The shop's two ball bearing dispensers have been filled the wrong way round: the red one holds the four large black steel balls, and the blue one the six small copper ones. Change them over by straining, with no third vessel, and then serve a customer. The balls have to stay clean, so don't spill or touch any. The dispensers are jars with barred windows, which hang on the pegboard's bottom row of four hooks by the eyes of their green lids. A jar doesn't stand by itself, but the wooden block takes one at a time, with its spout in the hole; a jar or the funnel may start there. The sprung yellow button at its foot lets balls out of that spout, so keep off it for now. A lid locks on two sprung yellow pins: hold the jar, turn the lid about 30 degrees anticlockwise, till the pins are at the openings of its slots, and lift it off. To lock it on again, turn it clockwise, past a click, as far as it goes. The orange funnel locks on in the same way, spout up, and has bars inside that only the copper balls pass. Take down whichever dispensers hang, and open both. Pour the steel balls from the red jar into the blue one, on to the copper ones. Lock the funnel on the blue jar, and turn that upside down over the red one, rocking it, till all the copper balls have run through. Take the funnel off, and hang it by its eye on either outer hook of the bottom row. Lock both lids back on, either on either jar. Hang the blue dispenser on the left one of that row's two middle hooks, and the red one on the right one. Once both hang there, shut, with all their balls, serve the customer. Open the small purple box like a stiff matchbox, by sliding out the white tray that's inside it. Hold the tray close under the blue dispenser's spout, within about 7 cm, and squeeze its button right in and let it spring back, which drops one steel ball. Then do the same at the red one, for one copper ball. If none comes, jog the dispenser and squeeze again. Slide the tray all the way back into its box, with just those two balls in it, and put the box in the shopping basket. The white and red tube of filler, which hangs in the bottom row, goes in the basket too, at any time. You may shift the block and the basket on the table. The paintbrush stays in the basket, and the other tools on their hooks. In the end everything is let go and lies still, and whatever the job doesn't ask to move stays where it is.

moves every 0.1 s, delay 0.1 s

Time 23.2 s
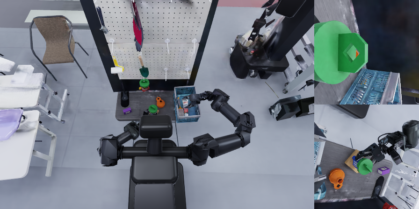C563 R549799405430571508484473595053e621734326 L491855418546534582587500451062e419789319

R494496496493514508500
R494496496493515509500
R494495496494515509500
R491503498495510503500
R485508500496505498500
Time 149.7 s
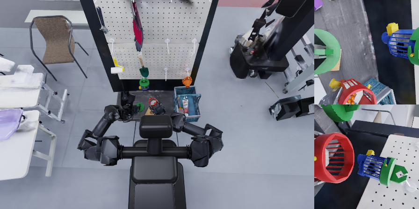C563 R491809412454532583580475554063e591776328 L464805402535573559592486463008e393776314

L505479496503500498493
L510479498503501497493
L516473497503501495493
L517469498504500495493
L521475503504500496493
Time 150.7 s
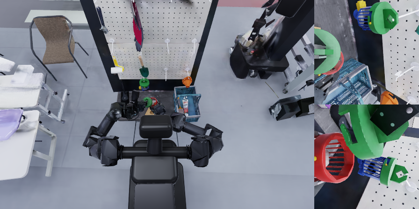C563 R491810412454532583580475554063e591776328 L479785402544562565589479460008e399779320

L509502504501500499493
L510503503
L508503502
L508503502501500499493
L507502503
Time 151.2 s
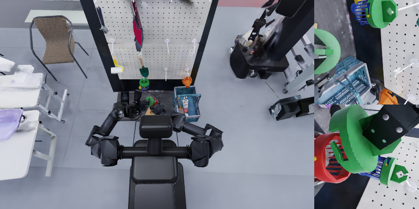C563 R491810412454532583580475554063e591776328 L483786405544560566589479460008e403781322

L507503501500501498493
L506502502
L503501501
L502500500
hold
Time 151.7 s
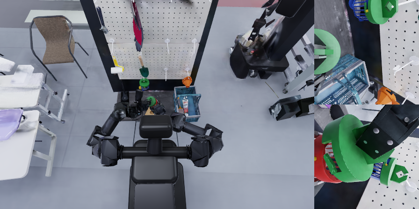C563 R491810412454532583580475554063e591776328 L485787405546560566588477459008e404781322

hold
L501501501
L502503502501499499493
L503504503
L504506501
L505504503499500501493
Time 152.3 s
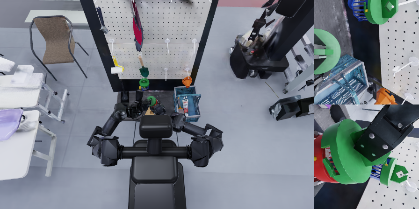C563 R491810412454532583580475554063e591776328 L486789406546558567589477459008e405782322

L506502503498500502493
L505501503496500505493
L504502503494500508493
L504502504495500508493
L503505503495500507493
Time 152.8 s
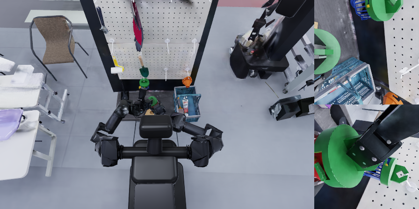C563 R491810412454532583580475554063e591776328 L488790408539568562591483462008e410781329

L502504501497500504493
hold
hold
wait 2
L501502500
L501503501
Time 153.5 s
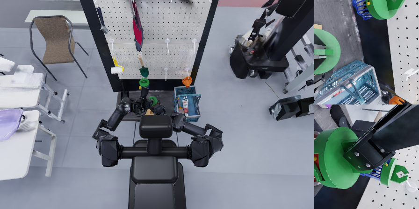C563 R491810412454533583580475554063e591776328 L489792408536571561591486462008e412780332

L501505500
L501506500
L501505500500503500493
L501502500501506501493
L499500500502512502493
